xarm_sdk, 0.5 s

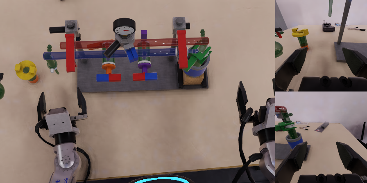R 302 -244 167, 99 3 -14, 3 -100 0, 69. L 344 200 53, 99 10 -8, 10 -99 -3, 81. Camera 82 29 927, 28 -2 -96, -6 -100 0
right.set_servo_cartesian([302.0, -244.0, 167.5, 178.7, -82.0, 2.9])
right.set_gripper_position(714)
left.set_servo_cartesian([344.0, 200.1, 52.6, -162.1, -85.2, -12.1])
left.set_gripper_position(846)

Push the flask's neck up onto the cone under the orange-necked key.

right.set_servo_cartesian([299.2, -246.2, 162.3, 180.6, -81.3, 0.5])
right.set_gripper_position(718)
left.set_servo_cartesian([332.9, 325.2, 56.0, -156.6, -89.2, 7.1])
left.set_gripper_position(850)
